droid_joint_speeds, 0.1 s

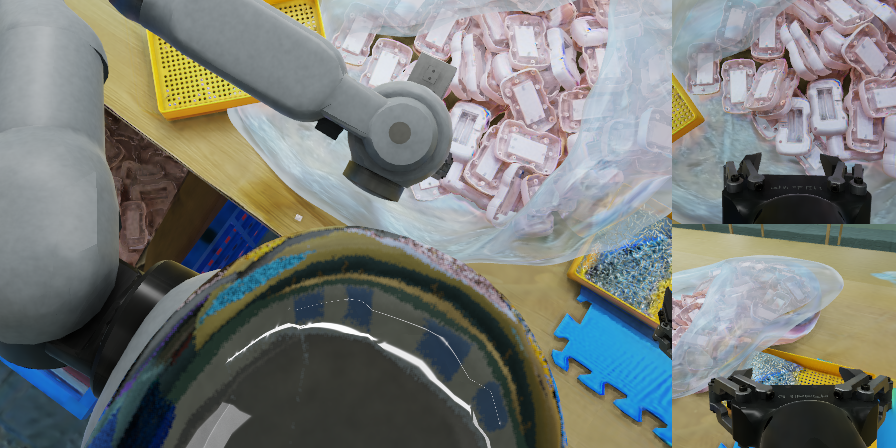R joints -122 74 72 136 21 -33 -36, 296 -343 153, 78 20 -59, 24 -97 -1, 102. L joints -2 -54 70 -125 -140 -4 -83, 324 49 76, 26 -1 -96, -3 -100 0, 72. Camera 40 13 1030, 16 8 -98, 44 -90 0

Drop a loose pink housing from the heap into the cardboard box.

[0.00, 0.00, 0.00, 0.00, 0.00, 0.00, 0.00, 0.00, -0.26, -0.07, 0.24, 0.00, -0.10, -0.12, 0.14, 0.28]
